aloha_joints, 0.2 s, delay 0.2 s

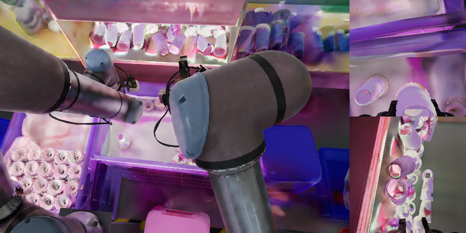R joints 117 -38 116 -245 -109 88, 589 42 85, 97 12 -22, 20 15 97, 21. L joints 73 -58 126 -157 -88 81, 485 303 -109, -2 2 -100, 99 -13 -2, 42. Camera 72 3 751, 41 7 -91, 9 -100 -4
[1.272, -1.006, 2.201, -2.743, -1.545, 1.422, 0.48, 2.038, -0.670, 2.033, -4.272, -1.898, 1.538, 0.24]

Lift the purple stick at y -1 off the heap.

[1.202, -0.697, 2.145, -2.986, -1.424, 1.348, 0.02, 2.038, -0.744, 2.017, -4.062, -2.011, 1.741, 0.25]
